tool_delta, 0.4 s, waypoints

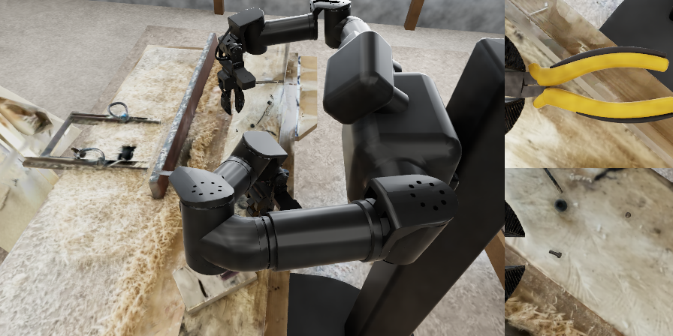R -67 807 1064, 0 100 0, -87 0 -50, 27. L 19 848 625, -9 99 14, -82 1 -57, 24. Camera 885, 0 72 69, 100 0 0

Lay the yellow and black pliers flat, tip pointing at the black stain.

R500500500500500500499 L500494499508500553484
